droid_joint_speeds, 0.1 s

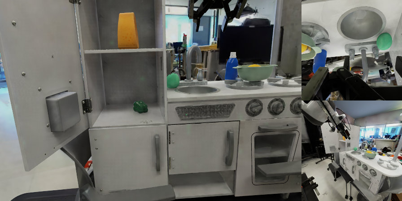R joints -11 14 18 -113 -48 154 65, 721 54 287, 59 -19 -78, 36 93 4, 70. Camera 207 406 231, 92 -30 -24, -32 -95 -4

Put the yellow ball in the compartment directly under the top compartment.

[-0.22, 0.16, 0.04, 0.19, 0.54, -0.14, -0.63, 0.20]
